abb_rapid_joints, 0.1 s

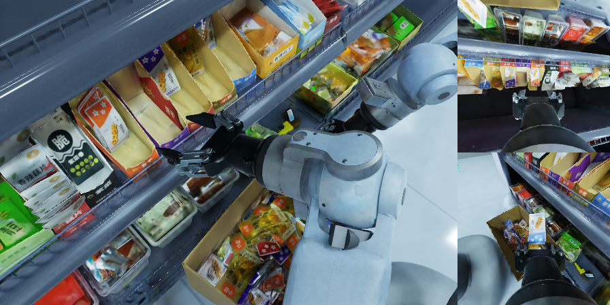R joints 5 27 -73 111 60 -26 -2, 398 -116 481, 29 49 -82, 86 -51 0, 57. L joints 42 -70 16 -123 127 -34 83, 529 121 702, 90 22 -37, -21 98 5, 75. Camera 228 291 1179, 38 -37 -85, -69 -72 0
T_ROB_R: MoveAbsJ [4.9,26.9,-73.4,111.1,59.5,-26.0,-2.4], vmax, fine, tool0;
T_ROB_R: g_MoveTo 57.1;
T_ROB_L: MoveAbsJ [41.9,-69.9,15.6,-122.5,127.0,-33.9,82.7], vmax, fine, tool0;
T_ROB_L: g_MoveTo 74.9;

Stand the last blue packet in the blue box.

T_ROB_R: MoveAbsJ [10.0,25.0,-74.7,111.0,46.8,-22.0,-11.2], vmax, fine, tool0;
T_ROB_R: g_MoveTo 51.7;
T_ROB_L: g_MoveTo 74.8;
